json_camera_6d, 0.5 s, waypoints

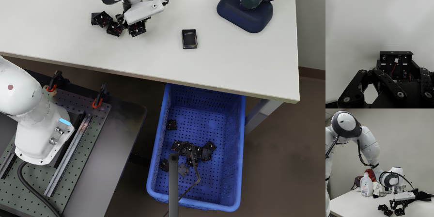R -108 -328 971, 0 37 93, -88 44 -17, 63. Camera 831, 0 -39 -92
{"arm": {"position": [-0.108, -0.328, 0.971], "rotation": [0.468, 0.823, -0.323, -0.884, 0.435, -0.171], "gripper": 0.063}}

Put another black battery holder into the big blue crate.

{"arm": {"position": [-0.114, -0.324, 0.957], "rotation": [0.455, 0.819, -0.351, -0.891, 0.419, -0.176], "gripper": 0.023}}
